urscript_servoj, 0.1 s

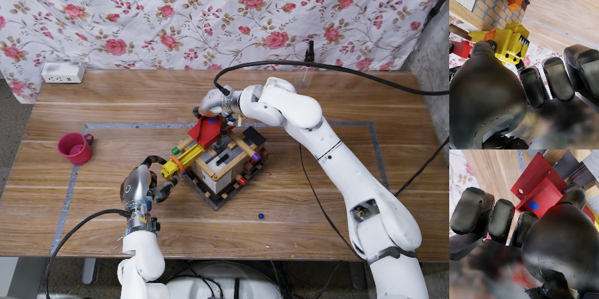R joints 5 -25 -53 -78 -38 24 50, 643 29 225, -1 1 -100, -73 -68 0, 72, tips -6 -131 242, -9 -222 241, 9 -150 145, 31 -152 139, 49 -153 126. L joints 77 8 22 -138 58 47 -5, 512 145 207, 63 -53 -57, 65 76 1, 34, tips -34 150 227, -34 196 225, -17 159 128, 3 163 122, 21 171 111. Camera 109 -12 1041, 49 1 -87, 2 -100 0
servoj([0.0899, -0.4415, -0.9316, -1.3533, -0.6557, 0.4243, 0.8725]) # right
rq_move(62) # right
set_thumb([-0.006, -0.131, 0.242]) # right
set_index([-0.009, -0.222, 0.241]) # right
set_middle([0.009, -0.150, 0.145]) # right
set_ring([0.031, -0.152, 0.139]) # right
set_little([0.049, -0.153, 0.126]) # right
servoj([1.3367, 0.1457, 0.3853, -2.4122, 1.0197, 0.8204, -0.0812]) # left
rq_move(163) # left
set_thumb([-0.034, 0.150, 0.227]) # left
set_index([-0.034, 0.196, 0.225]) # left
set_middle([-0.017, 0.159, 0.128]) # left
set_ring([0.003, 0.163, 0.122]) # left
set_little([0.021, 0.171, 0.111]) # left

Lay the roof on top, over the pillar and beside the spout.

servoj([0.0769, -0.4445, -0.9366, -1.3857, -0.6783, 0.3943, 0.8791]) # right
rq_move(181) # right
rq_move(255) # left
set_thumb([-0.034, 0.149, 0.227]) # left
